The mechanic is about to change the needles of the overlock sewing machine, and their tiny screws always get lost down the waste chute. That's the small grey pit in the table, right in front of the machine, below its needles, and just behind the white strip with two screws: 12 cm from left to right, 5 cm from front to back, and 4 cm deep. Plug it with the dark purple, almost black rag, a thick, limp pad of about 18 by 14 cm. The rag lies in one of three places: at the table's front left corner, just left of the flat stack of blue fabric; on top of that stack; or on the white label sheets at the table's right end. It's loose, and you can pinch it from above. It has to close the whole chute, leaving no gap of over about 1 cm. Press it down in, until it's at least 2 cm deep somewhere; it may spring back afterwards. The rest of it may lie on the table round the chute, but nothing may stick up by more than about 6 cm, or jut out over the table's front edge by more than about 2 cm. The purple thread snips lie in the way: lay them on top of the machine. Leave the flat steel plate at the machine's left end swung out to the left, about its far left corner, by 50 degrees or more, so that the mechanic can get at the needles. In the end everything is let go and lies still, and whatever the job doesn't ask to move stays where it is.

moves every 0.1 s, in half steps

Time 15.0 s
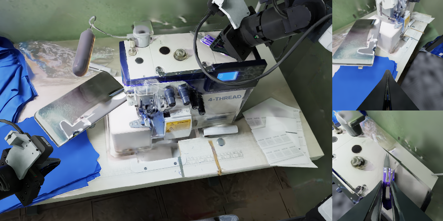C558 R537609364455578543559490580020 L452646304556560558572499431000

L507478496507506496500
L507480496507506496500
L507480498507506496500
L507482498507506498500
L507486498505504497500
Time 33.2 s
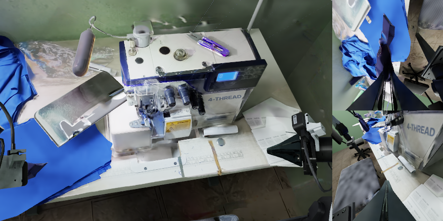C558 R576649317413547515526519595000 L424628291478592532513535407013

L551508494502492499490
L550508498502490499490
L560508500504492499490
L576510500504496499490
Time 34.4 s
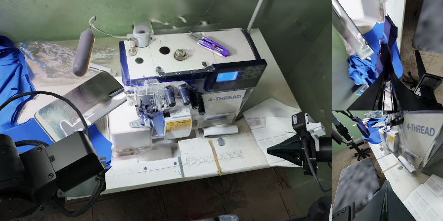C558 R576649317413547515526519595000 L458631291485591539515541410013

L554512513508496502490
L554512515510496502490
L564510518510498502490
L580514520512498503490
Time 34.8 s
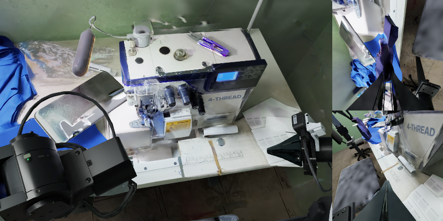C558 R576649317413547515526519595000 L470632293487590542515544411013

L554516515509498504490
L554518515510498502490
L562516517510498502490
L578520519512500501490
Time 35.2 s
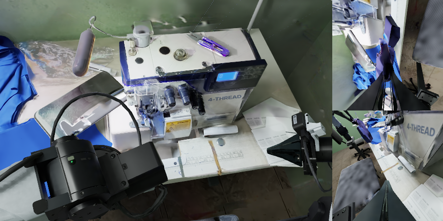C558 R576649317413547515526519595000 L481633295489588546515547413013

L580532518511498505490
L578534517513498507490
L556530516513496507490
L549532512512496509490
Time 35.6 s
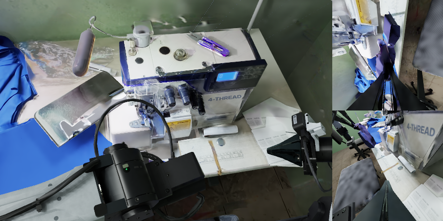C558 R576649317413547515526519595000 L494637297490586549515551415013

L546530515512496509490
L548532514512496509490
L528530511508498510490
L522526510508498508490
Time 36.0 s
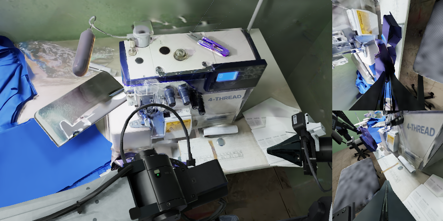C558 R576649317413547515526519595000 L502640298489584553515554417009

L520520511508498508491
L522524510508498508491
L519528507506498510492
L513528505506498510492
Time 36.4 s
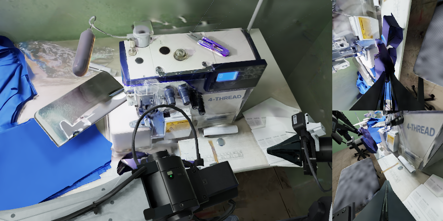C558 R576649317413547515526519595000 L506641299489583554516555418009

L511524507506498510492
L511522507506498510492
L511522507506498510492
L509524504506498510492
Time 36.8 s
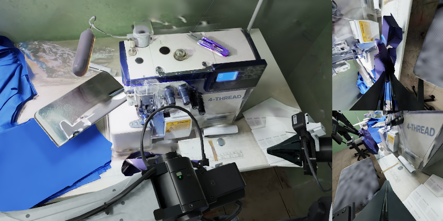C558 R576649317413547515526519595000 L509642299489583555516556419009

L503524503504500509492
L499522504504500509492
L495520503504500509492
L493520504504498509492
L493520504504500509492
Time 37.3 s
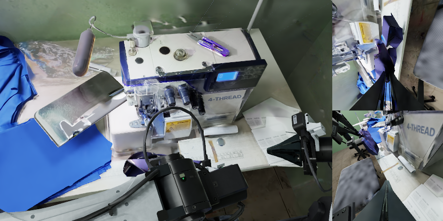C558 R576649317413547515526519595000 L510642300489582556516557419009

L493520502504500509492
L493520502502500511492
L494520501500500508492
L496514499501500506492
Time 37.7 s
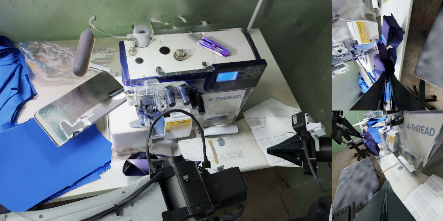C558 R576649317413547515526519595000 L509644300486581557514558420009

L496502499
L496500499
hold
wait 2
L497520503496498501492
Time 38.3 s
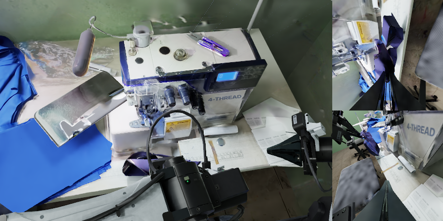C558 R576649317413547515526519595000 L509645300486581557514559420009

L496540507495496503492
L493552519493494504492
L495558530493494502492
L491552545494494501492
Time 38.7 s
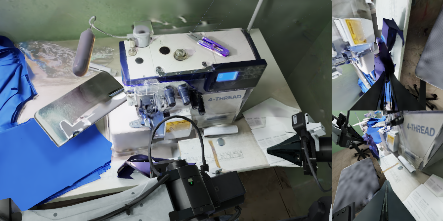C558 R576649317413547515526519595000 L509651301483581556513559420009

L485544554493496502492
L485530544495498503492
L489526538
L492522533497500503492
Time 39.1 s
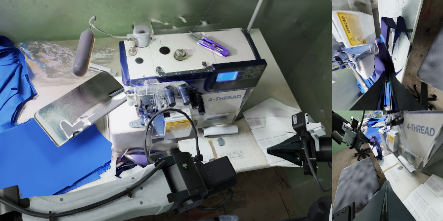C558 R576649317413547515526519595000 L507655307481581556515558420009

L491522537
L492518531
L496510532
L499504531500500498492
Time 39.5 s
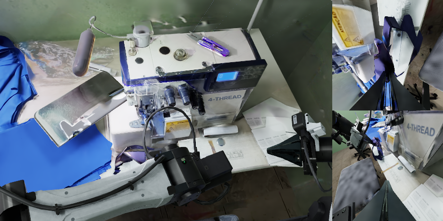C558 R576649317413547515526519595000 L506658310479581555514558420009

L498506533
L496506534502500500492
L496504534
L496504534
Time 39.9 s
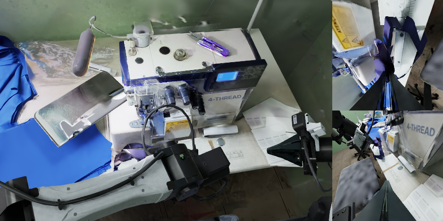C558 R576649317413547515526519595000 L506660313479581555513558420009

L499500531
L500496525
L501496521
L502496519
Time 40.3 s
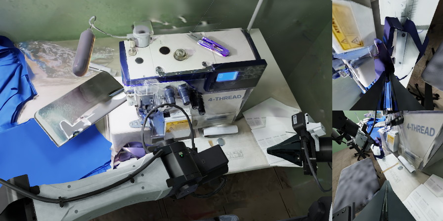C558 R576649317413547515526519595000 L505660314478580555513559420009

L502494519
L502494519
L502494517
L503494513
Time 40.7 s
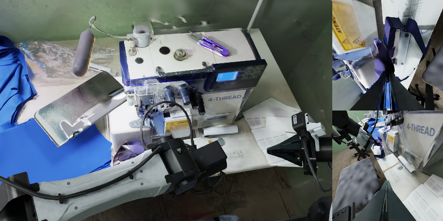C558 R576649317413547515526519595000 L505660316478580555513559420009

L505496505
L504498501
hold
hold
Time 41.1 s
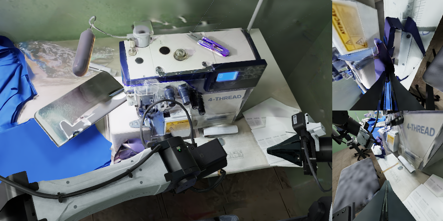C558 R576649317413547515526519595000 L505660316479580556513559420009

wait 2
L510478486501502494492
L517458473502504490492
L526440463501508488492
L532422452502510484492
L540412444503510480492
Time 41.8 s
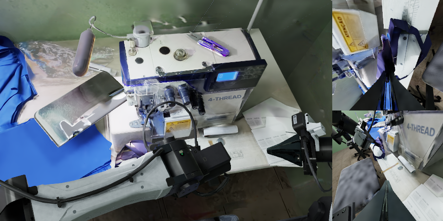C558 R576649317413547515526519595000 L508657313481580557512559420009

L543408441504510476492
L532438454503506480492
L518468469499502485492
L507494489498498489492
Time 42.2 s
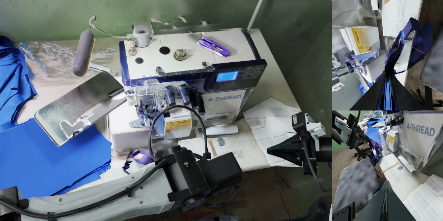C558 R576649317413547515526519595000 L513652309488580559512560421009

L498508500498496493492
L489518510496496499492
L485524521495496503492
L483524519495496503492
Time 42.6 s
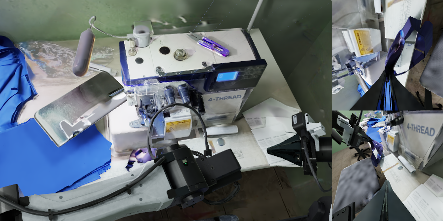C558 R576649317413547515526519595000 L513653312489580559515560422009

L485530521496496507492
L487530518496498507492
L491528518498498508492
L492516515
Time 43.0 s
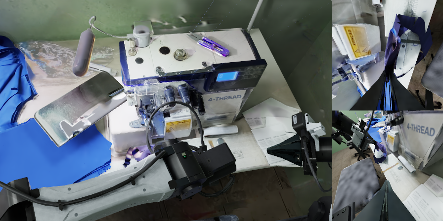C558 R576649317413547515526519595000 L512658315486580558515560421009

L492508515
L492506515
L492508517501500504492
L492510517
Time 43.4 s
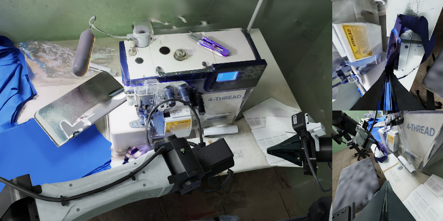C558 R576649317413547515526519595000 L511659317485580558514560422009

L492512517503498505492
L494512515
L493510511
L494508509
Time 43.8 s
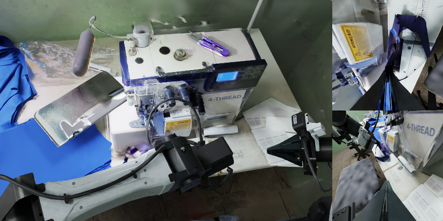C558 R576649317413547515526519595000 L511659319484579560514561422009

L492506506
L493506504
L493508504
L493508504
L493508502
L494508501
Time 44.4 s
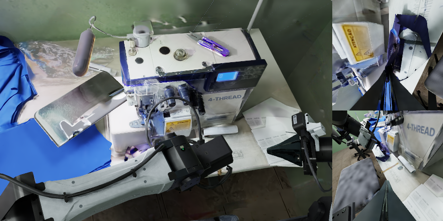C558 R576649317413547515526519595000 L511659319484579560515562423009

L496508501
L496508499
L496506499
L496504499
L498502500
L496504499
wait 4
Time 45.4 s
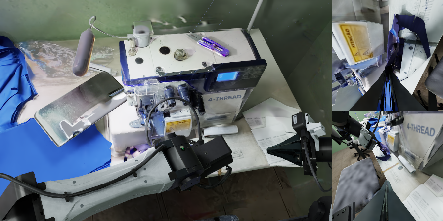C558 R576649317413547515526519595000 L510660320484579560514562423009

hold
hold
hold
hold
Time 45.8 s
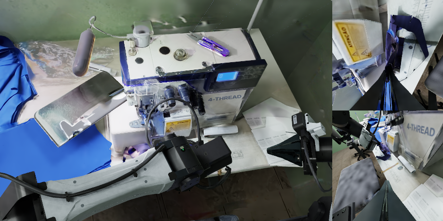C558 R576649317413547515526519595000 L510661319483579559514561422009

hold
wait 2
L501508496503500503492
L502520490509498504492
L502532484513498507492
